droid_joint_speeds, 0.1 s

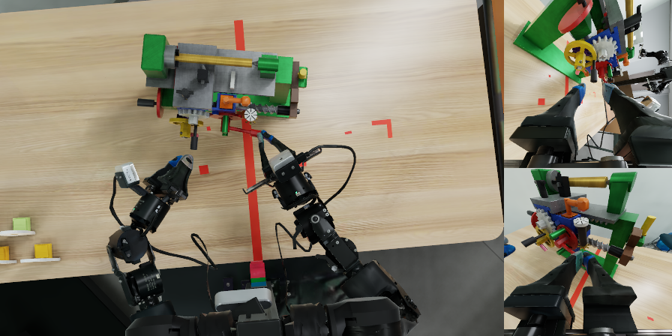R joints -1 21 -34 93 18 -8 1, 344 -33 191, 89 41 -18, 42 -91 0, 0. L joints 13 -5 -17 97 -70 -16 51, 310 119 188, 78 -57 -26, -7 -50 87, 29. Camera 175 0 1470, 8 -1 -100, -9 -100 0

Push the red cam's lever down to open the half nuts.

[0.02, -0.02, 0.01, -0.19, 0.02, 0.07, 0.16, 1.00, 0.00, 0.00, 0.00, 0.00, 0.00, 0.00, 0.00, 0.69]
